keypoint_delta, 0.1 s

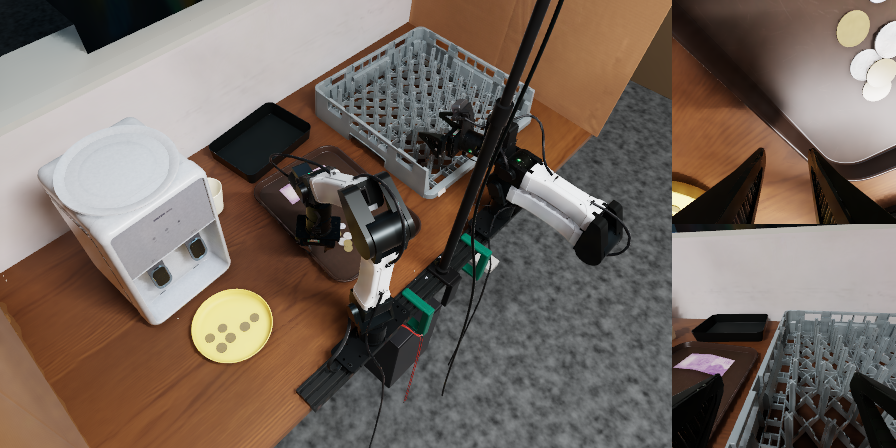R 259 946 1023, -78 8 63, 63 2 78, 93. L -36 1072 727, -4 100 3, 100 4 -4, 32. Camera 1134, 1 80 60, 100 -1 0

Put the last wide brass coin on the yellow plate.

R500500500500500500500500500 L520494529492501506501500502
